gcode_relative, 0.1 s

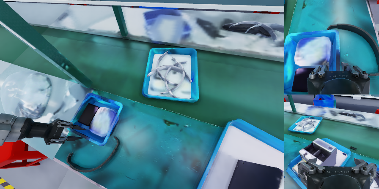R 295 -471 273, 75 29 -59, 35 -94 -1, 102. L 350 316 55, 14 -50 -85, -99 0 -16, 36. Camera 434 -7 504, 35 26 -90, 34 -93 -14

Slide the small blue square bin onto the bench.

T2 G91 G1 X7.5 Y-9.2 Z10.2 A0.0 B0.0 C0.0 S38.6
